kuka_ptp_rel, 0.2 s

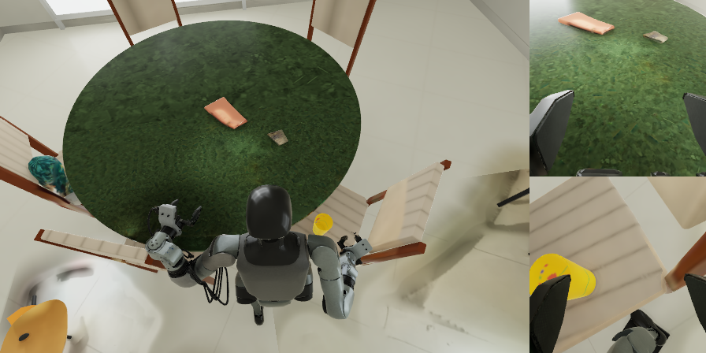R joints 34 -13 -17 -16 66 17 -16, 89 -332 -73, 53 -39 -75, -80 -53 -29, 81. L joints 8 44 98 -45 -35 86 -82, 153 290 220, 91 -32 -28, -31 -95 7, 82. Camera -175 7 1029, 48 3 -88, 1 -100 -2

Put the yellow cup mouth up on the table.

R: PTP_REL {A1 -4.59, A2 -0.05, A3 0.99, A4 1.59, A5 0.53, A6 2.17, A7 -4.84}
R: GRIP(81.7)
